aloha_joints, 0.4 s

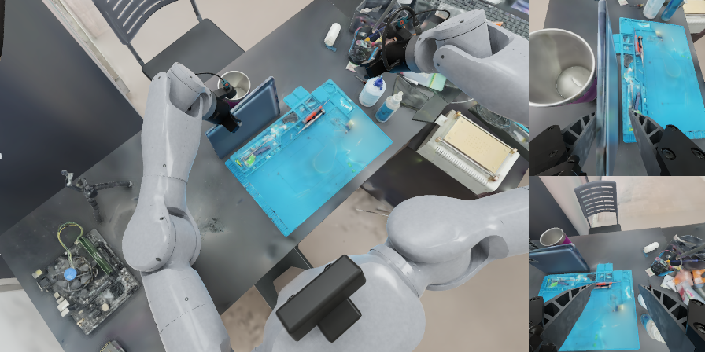R joints -42 30 32 -114 109 43 2, 358 -461 271, 58 4 -81, -2 -100 -7, 63. L joints -165 95 163 -37 -10 40 -73, 493 -136 130, -9 -41 -91, -99 -5 12, 40. Camera 138 30 953, 21 -16 -97, -61 -79 0
[-2.880, 1.663, 2.852, -0.651, -0.180, 0.700, -1.283, 0.49, -0.725, 0.518, 0.567, -1.994, 1.896, 0.748, 0.029, 0.76]

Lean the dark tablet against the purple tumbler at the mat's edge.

[-2.886, 1.724, 2.752, -0.530, -0.052, 0.645, -1.346, 0.51, -0.725, 0.518, 0.567, -1.994, 1.896, 0.748, 0.029, 0.77]
